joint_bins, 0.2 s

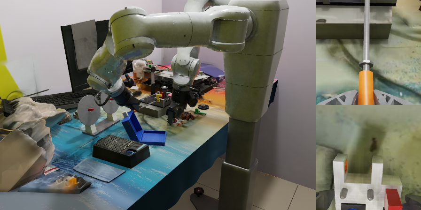R joints -158 104 132 -110 15 15 34, 265 68 18, 18 3 -98, -12 99 1, 63. L joints -6 -30 37 -90 -50 -4 -49, 394 168 68, -1 -66 -75, -100 2 0, 12. Camera -335 999 522, 55 -75 -36, -81 -59 -1

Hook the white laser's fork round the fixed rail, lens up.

128 128 128 128 128 128 128 77 128 128 128 128 128 128 128 0
